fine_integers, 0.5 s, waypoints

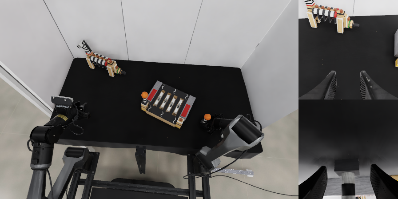R 220 -355 21, 39 52 -76, -79 61 1, 56. L 177 270 268, 81 -17 -56, -17 -98 5, 30. Camera -158 -24 922, 50 0 -87, 3 -100 2
22004,-35494,2106,-10923,22292,4114,5641,17676,26993,26844,26669,-1948,13987,2959

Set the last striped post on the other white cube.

22009,-35510,2113,-10915,22283,4122,5329,16900,30680,24904,28330,68,13758,3070
